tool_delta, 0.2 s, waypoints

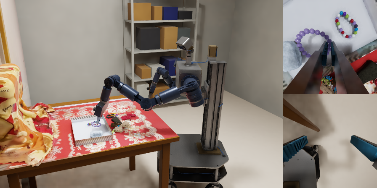R 77 928 2447, -33 95 3, 9 0 100, 92. L -298 788 1603, -30 95 6, 19 0 98, 8. Base. Head 28 41. Camera 846, 0 34 94, 100 0 0

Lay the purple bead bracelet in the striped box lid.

R500500500500500500499 L496501512500500500492 B500500500 E499499
